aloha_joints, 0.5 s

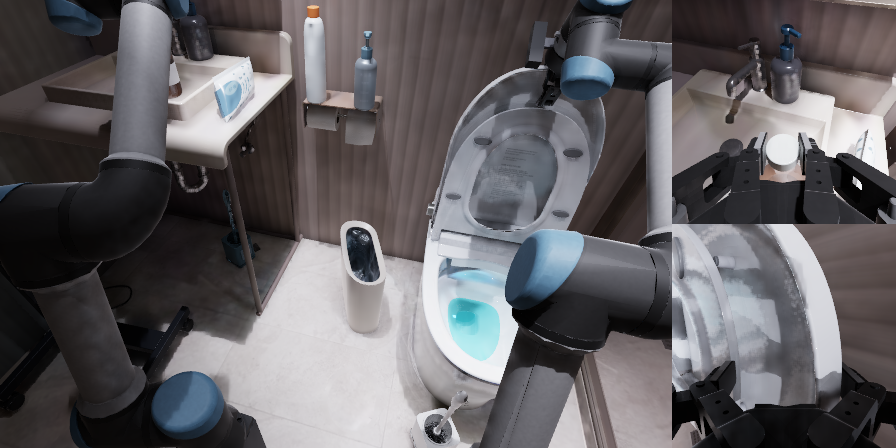R joints -182 -63 38 -103 -89 -92, 781 -242 891, 63 0 -78, 78 0 63, 85. L joints -161 -74 38 -109 -91 1, 610 696 1051, 78 24 -58, 30 -96 0, 27. Camera -196 -1 1234, 71 21 -67, 28 -96 0
[-2.809, -1.297, 0.668, -1.894, -1.596, 0.017, 0.32, -3.178, -1.106, 0.663, -1.803, -1.549, -1.597, 1.00]

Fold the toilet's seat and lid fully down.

[-2.957, -1.699, 1.091, -1.920, -1.676, 0.084, 0.00, -3.188, -1.417, 0.941, -1.495, -1.556, -1.612, 1.00]
